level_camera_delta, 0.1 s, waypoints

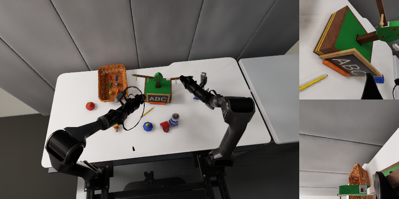R 179 799 562, -58 16 80, 24 97 -2, 9. L -55 788 425, 45 52 73, 58 -79 21, 32. Camera 982, -1 88 47, 100 1 0

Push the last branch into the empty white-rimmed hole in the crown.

R499498508501501505491 L503495489550536542501
